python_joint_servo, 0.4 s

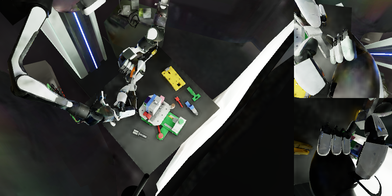R joints -35 -67 80 68 -30 -44, 376 -70 82, -13 98 15, -51 -19 84, 22, tips 37 97 69, 39 48 74, 22 74 5, 36 74 -9, 47 74 -25. L joints 34 -65 53 126 -42 90, 346 -31 90, 74 -44 -51, -67 -51 -53, 22, tips 44 -96 74, 42 -46 76, 28 -73 16, 41 -70 3, 56 -67 -11. Camera 691 -271 1244, -19 19 -96, 70 71 0
right.servo_j([-0.612, -1.177, 1.395, 1.195, -0.517, -0.765])
right.gripper.move(0.022)
right.move_thumb(0.037, 0.097, 0.069)
right.move_index(0.039, 0.048, 0.074)
right.move_middle(0.022, 0.074, 0.005)
right.move_ring(0.036, 0.074, -0.009)
right.move_little(0.047, 0.074, -0.025)
left.servo_j([0.587, -1.126, 0.929, 2.193, -0.732, 1.576])
left.gripper.move(0.022)
left.move_thumb(0.044, -0.096, 0.074)
left.move_index(0.042, -0.046, 0.076)
left.move_middle(0.028, -0.073, 0.016)
left.move_ring(0.041, -0.070, 0.003)
left.move_little(0.056, -0.067, -0.011)

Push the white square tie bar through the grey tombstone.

right.servo_j([-0.618, -1.180, 1.401, 1.222, -0.531, -0.784])
right.gripper.move(0.000)
right.move_thumb(0.037, 0.098, 0.069)
left.servo_j([0.592, -1.125, 0.929, 2.187, -0.729, 1.577])
left.gripper.move(0.031)
left.move_thumb(0.044, -0.097, 0.074)
